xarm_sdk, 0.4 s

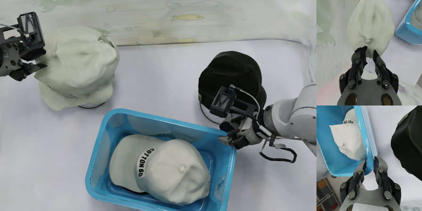R 378 -154 174, 0 59 -81, 80 -48 -35, 21. L 554 272 274, 26 -54 -80, -95 -27 -13, 16. Camera 201 15 1034, 29 -1 -96, -5 -100 0
right.set_servo_cartesian([378.4, -153.5, 174.3, -156.7, -28.4, 47.4])
right.set_gripper_position(145)
left.set_servo_cartesian([554.0, 272.0, 274.2, -170.6, -35.6, -79.8])
left.set_gripper_position(110)

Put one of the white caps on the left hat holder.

right.set_servo_cartesian([378.2, -153.5, 174.4, -156.7, -28.3, 47.4])
right.set_gripper_position(0)
left.set_servo_cartesian([561.7, 259.8, 251.1, -171.7, -36.3, -79.4])
left.set_gripper_position(0)
